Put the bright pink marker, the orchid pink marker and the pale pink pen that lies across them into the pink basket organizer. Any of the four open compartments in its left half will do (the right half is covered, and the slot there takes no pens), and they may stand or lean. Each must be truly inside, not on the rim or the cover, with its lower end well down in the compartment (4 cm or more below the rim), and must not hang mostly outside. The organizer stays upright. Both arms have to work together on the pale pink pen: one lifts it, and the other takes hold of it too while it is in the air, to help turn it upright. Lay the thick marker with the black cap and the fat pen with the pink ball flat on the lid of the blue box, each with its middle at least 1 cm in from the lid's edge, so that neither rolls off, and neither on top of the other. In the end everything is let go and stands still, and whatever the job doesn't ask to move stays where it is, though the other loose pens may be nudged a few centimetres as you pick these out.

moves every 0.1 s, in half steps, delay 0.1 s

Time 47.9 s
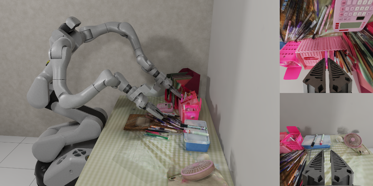C520 R532670621577561483479500402028e398650632 L579683735575565491512500599010e473557769

L501498498
L501498498
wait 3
L500500500500500500514
L500500500500500500512
L500500500500500500510
hold
hold
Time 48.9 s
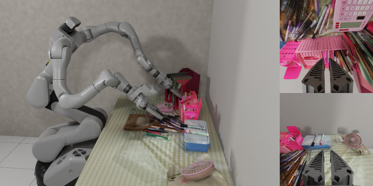C520 R532670621577561483479500402028e398650632 L579683735575565491512500599020e473557769

hold
hold
L500498500
L496490500
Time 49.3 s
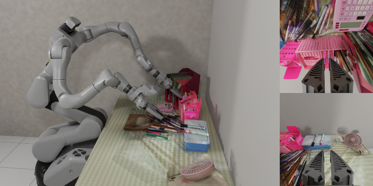C520 R532670621577561483479500402028e398650632 L579683735575565491512500599020e473557769

L490482501
L479466504
L468454508
L459438507
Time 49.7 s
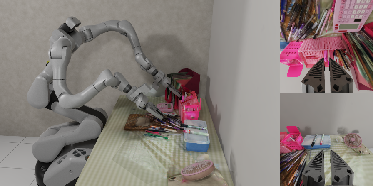C520 R532670621577561483479500402028e398650632 L575679735575566491512500599020e471553772

L452428508e471442552
L450428507e468446558
L449438510
L463456509
